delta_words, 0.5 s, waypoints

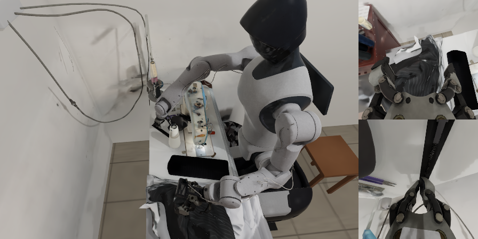R -157 1094 895, -22 96 15, -58 -1 -81, 0. L -8 883 319, -79 59 14, 18 1 98, 121. Camera 1108, -1 75 66, 100 1 0

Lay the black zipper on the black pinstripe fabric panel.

R left 3 up 7 tipaway 2 cw 3 tipleft 3 open 40
